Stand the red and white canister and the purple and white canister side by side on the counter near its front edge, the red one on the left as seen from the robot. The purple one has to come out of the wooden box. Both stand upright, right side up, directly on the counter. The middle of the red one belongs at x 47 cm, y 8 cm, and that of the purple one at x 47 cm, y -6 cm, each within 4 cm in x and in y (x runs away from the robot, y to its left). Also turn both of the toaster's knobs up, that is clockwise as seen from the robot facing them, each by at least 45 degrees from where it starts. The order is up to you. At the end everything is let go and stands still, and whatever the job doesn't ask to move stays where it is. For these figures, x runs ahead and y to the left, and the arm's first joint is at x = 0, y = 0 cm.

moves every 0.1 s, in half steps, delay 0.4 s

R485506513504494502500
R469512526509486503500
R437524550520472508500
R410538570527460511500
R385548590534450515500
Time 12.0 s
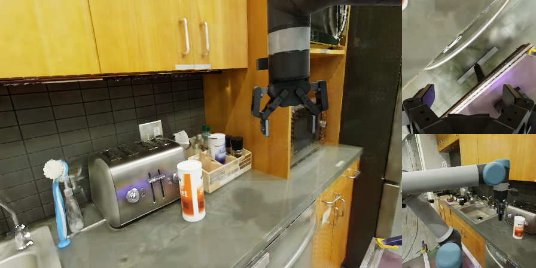C514 R543534360502600499600498498085

R367556604540442516500
R358560611543438517500
R350562613544434519500
R348562615546434517500
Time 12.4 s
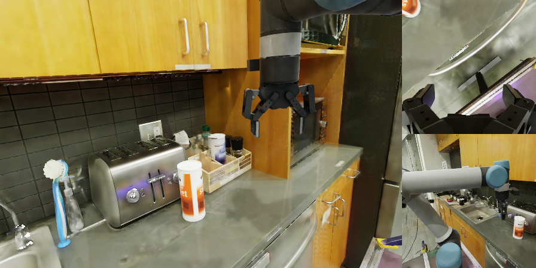C514 R535536367498600508600501510085

R348564615546434517500
R355564610542438515500
R363566605538444513500
R383566591529456511500
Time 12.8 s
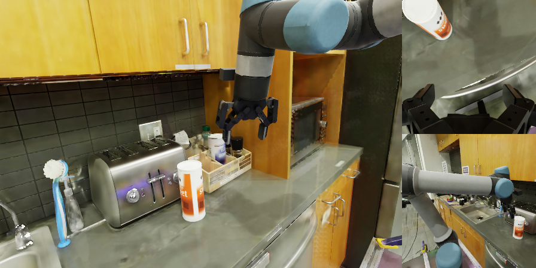C514 R518542381487596524593504536085

R403566578523466509500
R428556558513478505500
R447548543507486503500
R467534527503492501500
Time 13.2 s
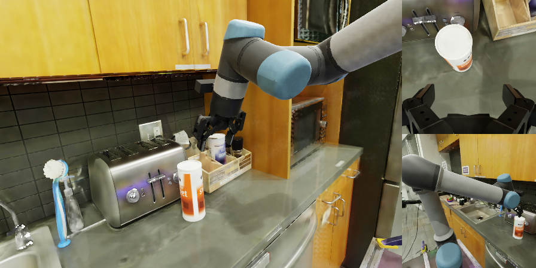C514 R501549395473589535581502558085

R480522516
R488514508
R494508502
R496506501
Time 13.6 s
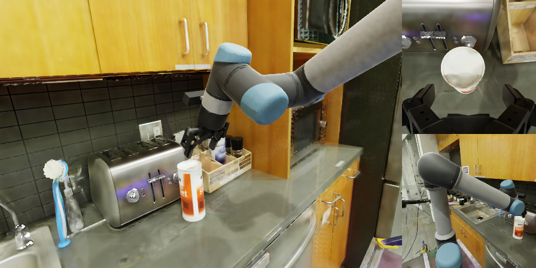C514 R492555402468587538576500565085

R497504499
R499504498
hold
hold
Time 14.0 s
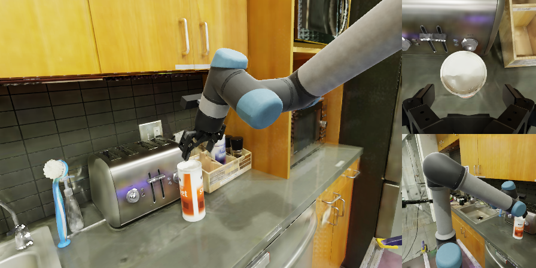C514 R491557403467587538575500566085

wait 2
R492518503
R483534507
R476552511
R471566517
R473568521
R474568522
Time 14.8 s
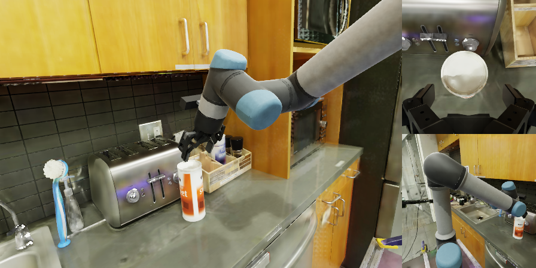C514 R490558403467587538575500566085

R477564523
R478560525
R481552522
R483544521
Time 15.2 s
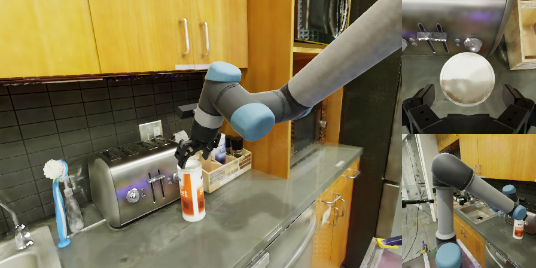C514 R487565405467587537575500566085

R488530515
R492518510
R496510508
R498504504
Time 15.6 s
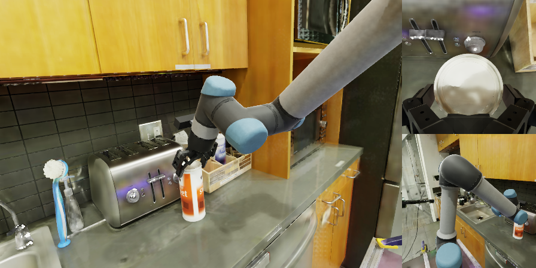C514 R485572408467587537575500566085

hold
hold
hold
hold
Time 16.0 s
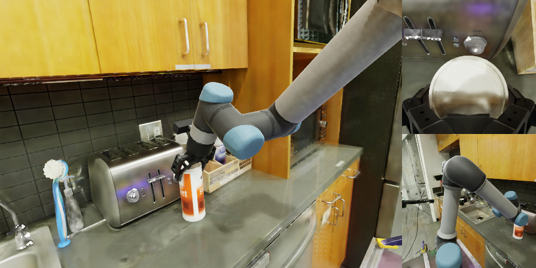C514 R484575409467587537575500566085

R500498500500500500460
R500498500500500500460
R500498500500500500460
hold
R500498500500500500460
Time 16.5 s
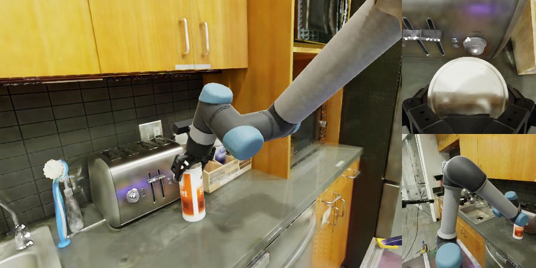C514 R483575409467587538575500566085

R500498500501500502460
R500498500501500502460
hold
hold
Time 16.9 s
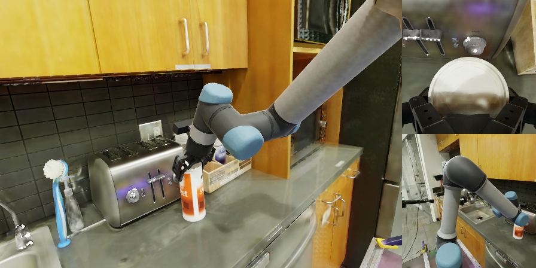C514 R483575409468587537575500566073

hold
hold
R503480498
R506462494
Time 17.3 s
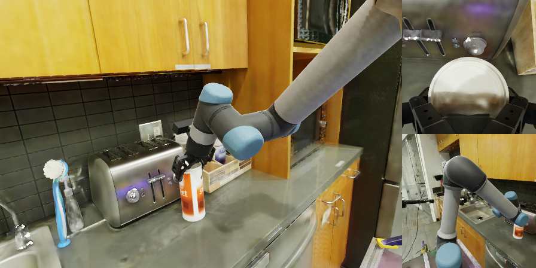C514 R483575409467587538575500566073

R523456458
R541458424
R561470386
R576484359
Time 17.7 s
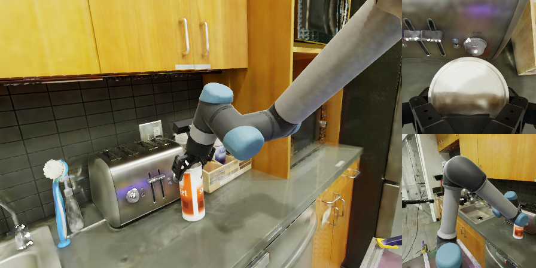C514 R484574409467586538575500566073

R581494349
R582500346
R569518369
R557534392
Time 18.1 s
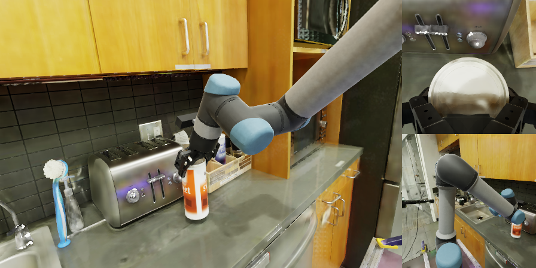C514 R489569400467586538575500566073

R537542427
R524544453
R512534475
R505522487
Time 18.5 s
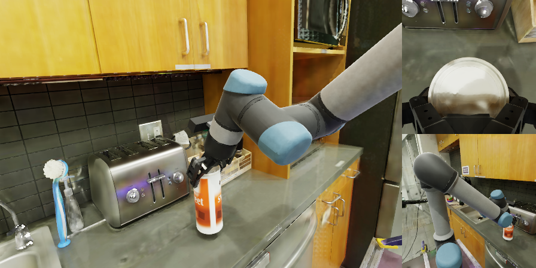C514 R498569383467586538575500566073

R503514493
R499510496
R501508497
R499506498
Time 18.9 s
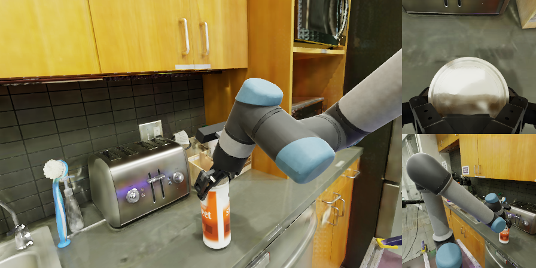C514 R501574377467586538575500566073

R499506498
R499504498
hold
hold
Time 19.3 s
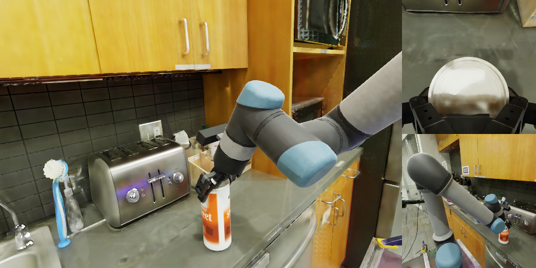C514 R501574377467586538575500566073

hold
hold
hold
R501498502500500500514
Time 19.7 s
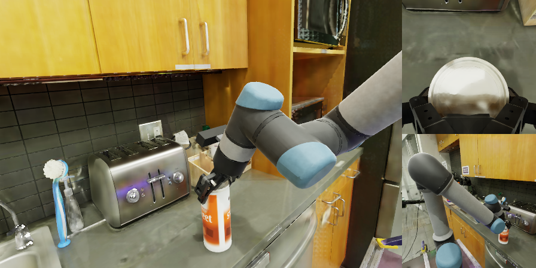C514 R501575377467587538575500566073

R501498502500500500512
R501498502500500500512
R501498502500500500512
R502478499500500500509
R503458498
R491418494502500496500
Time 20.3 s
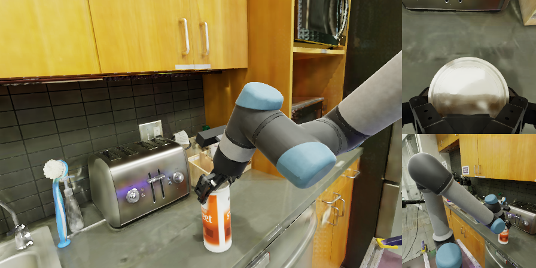C514 R501575377467587538575500566076

R480386492506500491500
R432400495517498479500
R388422498525498466500
R350454503533496456500
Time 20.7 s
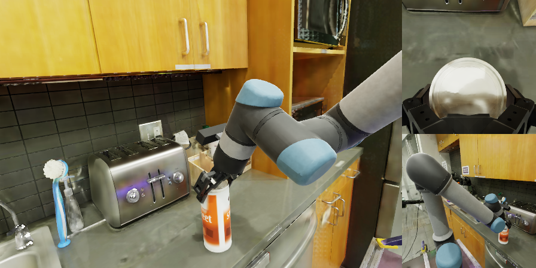C514 R501572377467587538575500566085

R324478503539496450500
R310502508542494445500
R303518512546494440500
R312546525548492436500
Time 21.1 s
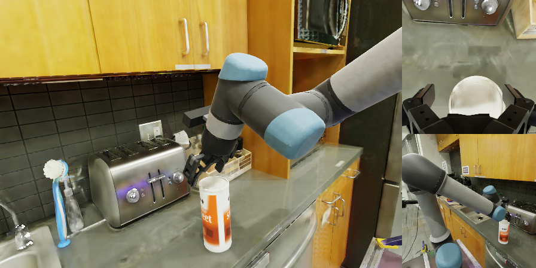C514 R493561377476587543574488566085

R320570537552492434500
R342598549553492433500
R361618558552492431500
R389620565545494441500
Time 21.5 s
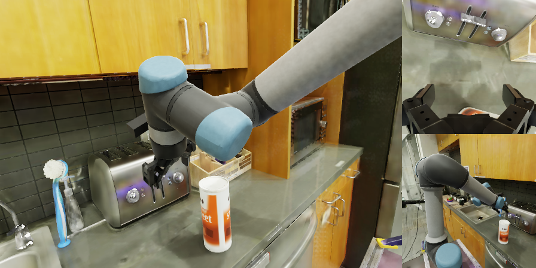C514 R470560379495581558567460563085

R414616570537496451500
R440596569525496466500
R461578567516498477500
R477558559508498487500
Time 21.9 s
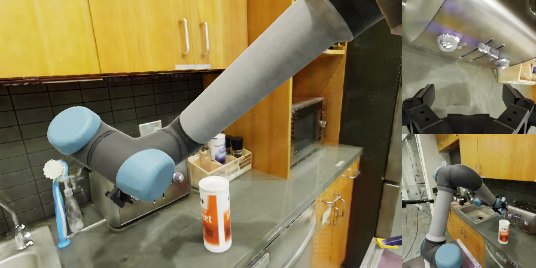C514 R452571386513566574549431553085

R489544551504500492500
R495530535
R498520523
R499514513
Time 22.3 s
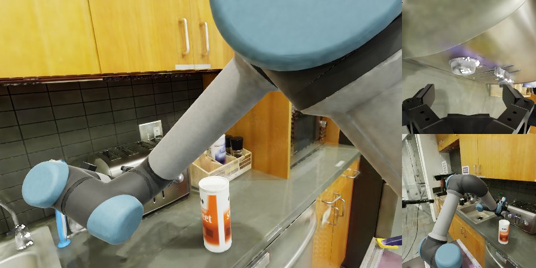C514 R445582394520556581539420546085

R500510507
R501508504
R501506502
R500504500
